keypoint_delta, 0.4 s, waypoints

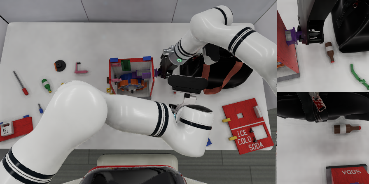R 83 715 264, -26 97 0, 5 1 -100, 14. L 143 683 123, 13 95 28, 98 -8 -19, 15. Camera 866, 0 97 25, 100 0 0

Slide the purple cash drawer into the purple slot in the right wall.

R489501500501500495500500504 L500500500
